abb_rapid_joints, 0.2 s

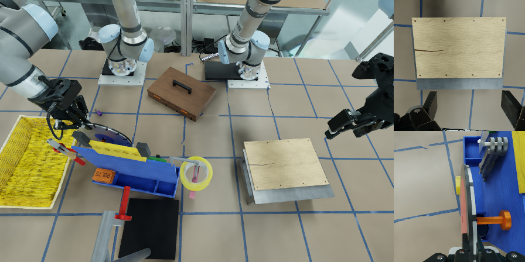R joints 72 -88 101 -103 -70 -99, 543 -317 266, 9 34 -94, 98 -19 3, 10. L joints -74 -110 -57 -103 90 191, 640 413 412, 0 0 -100, -8 100 0, 76. Camera 860 13 813, -48 5 -87, 1 100 5
T_ROB_R: MoveAbsJ [71.6,-87.9,100.6,-103.1,-69.8,-98.7], vmax, fine, tool0;
T_ROB_R: g_MoveTo 9.6;
T_ROB_L: MoveAbsJ [-74.4,-109.6,-56.8,-102.7,89.9,191.0], vmax, fine, tool0;
T_ROB_L: g_MoveTo 75.9;

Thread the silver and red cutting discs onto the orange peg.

T_ROB_R: MoveAbsJ [71.8,-87.5,100.0,-103.0,-69.8,-98.5], vmax, fine, tool0;
T_ROB_R: g_MoveTo 0.0;
T_ROB_L: g_MoveTo 76.0;
